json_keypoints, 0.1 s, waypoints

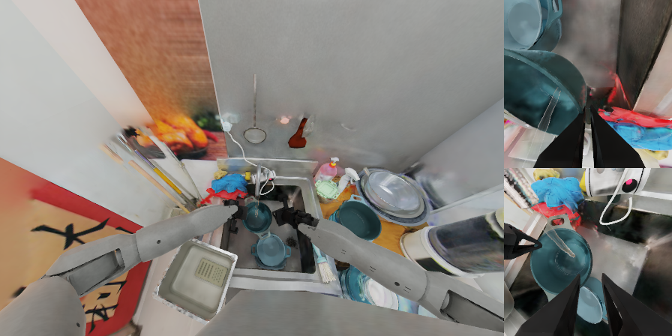R 440 -71 355, 50 39 -78, 37 -90 -21, 33. L 455 118 298, 25 -16 -96, 22 97 -11, 8. Base. Camera 161 57 1092, 62 0 -79, 1 -100 0
{"right": {"points": [380.4, -117.5, 447.8, 430.3, -47.0, 360.4, 450.2, -95.2, 349.1]}, "left": {"points": [425.2, 137.7, 412.6, 457.7, 131.6, 296.4, 451.5, 104.2, 299.5]}, "base": [0.0, 0.0, 0.000]}

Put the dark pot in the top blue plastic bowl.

{"right": {"points": [380.6, -117.7, 447.6, 430.5, -46.7, 360.4, 450.5, -95.8, 348.8]}, "left": {"points": [426.9, 136.5, 414.7, 458.7, 127.6, 298.9, 454.5, 108.2, 300.9]}}
